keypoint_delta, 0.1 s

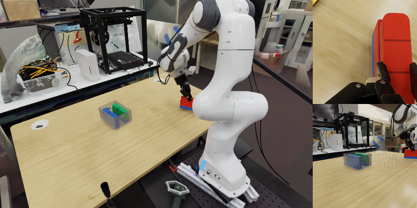R 214 602 983, 46 84 -28, -36 -11 -93, 25. Camera 693, 0 55 84, 100 0 0

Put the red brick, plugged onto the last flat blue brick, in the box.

R501482495493497480511503526
